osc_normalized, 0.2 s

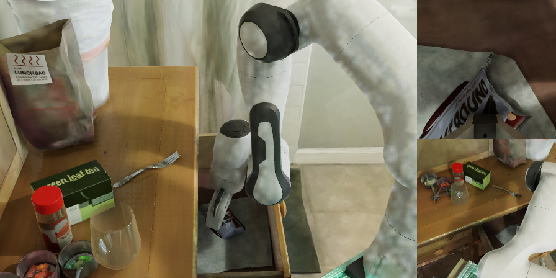R 458 86 -226, 10 6 -99, 61 -79 1, 0. Camera -307 657 757, 65 -45 -61, -57 -82 0

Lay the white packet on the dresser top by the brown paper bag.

[0.073, -0.045, 0.001, 0.020, 0.001, -0.221, 1.00]
